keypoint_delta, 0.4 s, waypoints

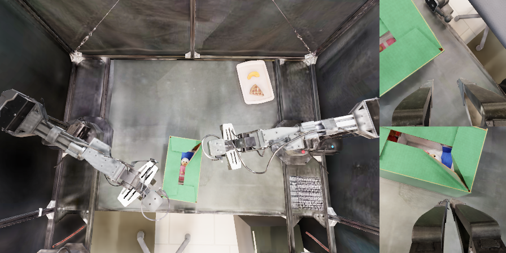R 80 777 79, -57 82 -7, -17 -3 99, 0. L -144 784 -60, 24 92 -31, -64 -9 -76, 31. Camera 987, -1 98 21, 100 1 0

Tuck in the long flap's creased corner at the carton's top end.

R499496500498497500498497500 L475486461486506505506502517
